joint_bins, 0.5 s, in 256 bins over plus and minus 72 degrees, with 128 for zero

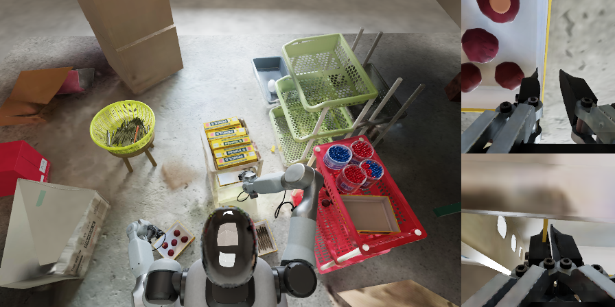R joints -143 -76 64 83 -44 -10 -30, 643 -91 289, 65 9 -75, -24 97 -9, 3. L joints 66 -69 -49 -77 -139 -20 -68, 340 413 85, 23 -21 -95, 66 75 0, 19. Camera -87 2 1666, 53 -1 -85, -2 -100 0

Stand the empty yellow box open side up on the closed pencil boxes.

134 137 128 146 116 108 121 0 128 128 128 128 128 128 128 50
